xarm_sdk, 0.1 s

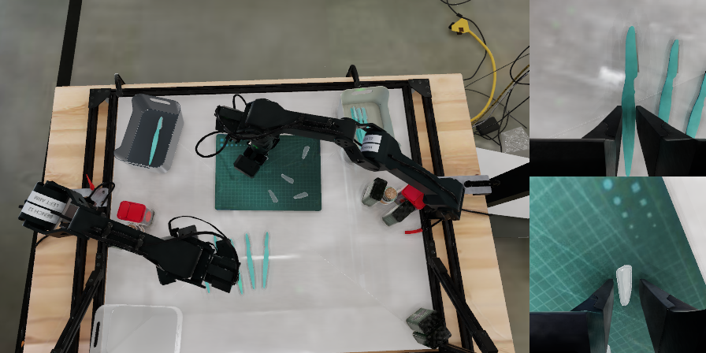R 167 3 14, 0 -1 -100, 82 -57 0, 20. L -124 167 44, 1 2 -100, 25 -97 -2, 10. Camera -168 15 1017, 26 -2 -97, -4 -100 1
right.set_servo_cartesian([166.5, 2.9, 14.5, -180.0, 0.4, 55.3])
right.set_gripper_position(218)
left.set_servo_cartesian([-124.2, 167.1, 43.6, -179.1, -1.0, 14.4])
left.set_gripper_position(111)

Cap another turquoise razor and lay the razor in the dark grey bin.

right.set_servo_cartesian([166.3, 3.5, 13.4, -179.8, 0.3, 55.3])
right.set_gripper_position(0)
left.set_servo_cartesian([-124.1, 167.3, 43.6, -179.1, -1.0, 14.3])
left.set_gripper_position(0)
